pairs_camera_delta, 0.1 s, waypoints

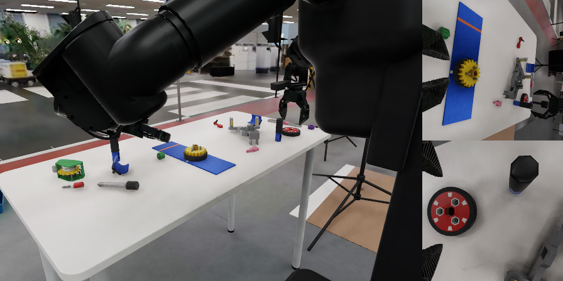R 362 -64 1266, 1 94 34, -49 -30 82, 95. L -145 -7 876, 50 25 83, 82 17 -55, 29. Camera 403, 0 -94 -34

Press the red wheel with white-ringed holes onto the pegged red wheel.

R: position x=-2 y=-2 z=+0 rotation rx=+0.1 ry=-0.1 rz=+0.3 grip=-1 | L: position x=+1 y=+0 z=+1 rotation rx=+0.0 ry=-0.2 rz=+0.2 grip=+1
